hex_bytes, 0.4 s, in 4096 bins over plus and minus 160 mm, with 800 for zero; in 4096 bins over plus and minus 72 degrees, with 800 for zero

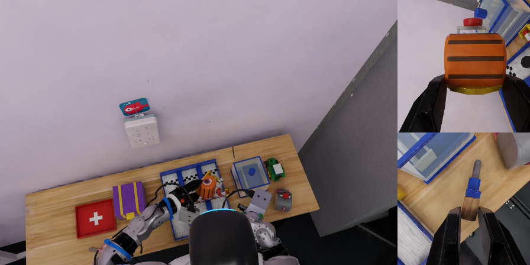R 164 1090 252, 22 88 43, 89 0 -46, 16. L -13 984 300, 75 32 59, -8 92 -39, 50. Camera 1159, -1 90 44, 100 1 0

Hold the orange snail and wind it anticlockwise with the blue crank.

7C97AA6FE9177EB68FFFF7C97D67E972A7D299CE9B
